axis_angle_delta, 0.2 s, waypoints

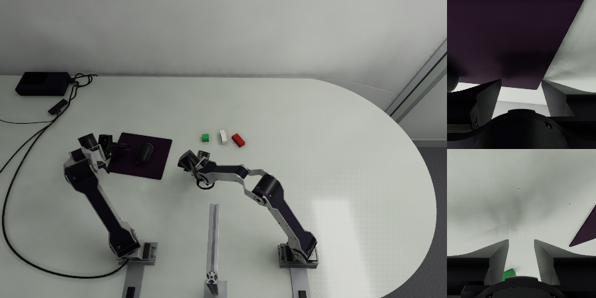R 358 106 30, 58 25 -77, 8 93 36, 32. L 465 454 15, 74 -18 -65, 15 98 -10, 59. Camera -163 -13 1029, 52 0 -85, 2 -100 1

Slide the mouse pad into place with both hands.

right position: 0.0 0.4 -0.7; rotation: 0.74 -0.67 -0.02 1.0; gripper: 3.1
left position: -0.5 -1.0 -0.6; rotation: -0.71 0.70 -0.07 1.9; gripper: 5.8
